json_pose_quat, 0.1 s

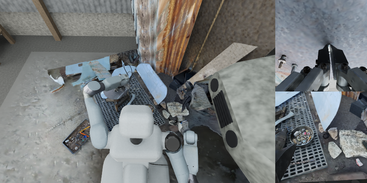R 300 -338 358, 78 20 -58, 25 -97 0, 101. L 594 236 312, 14 39 -91, -94 34 0, 4. Camera -199 -7 1617, 52 0 -86, 1 -100 0
{"right": {"position": [0.300, -0.338, 0.358], "rotation": [0.057, -0.883, -0.115, -0.452], "gripper": 0.101}, "left": {"position": [0.594, 0.236, 0.312], "rotation": [0.175, -0.559, 0.801, 0.122], "gripper": 0.004}}

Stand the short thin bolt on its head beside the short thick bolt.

{"left": {"position": [0.595, 0.236, 0.327], "rotation": [0.140, -0.583, 0.794, 0.103], "gripper": 0.000}}
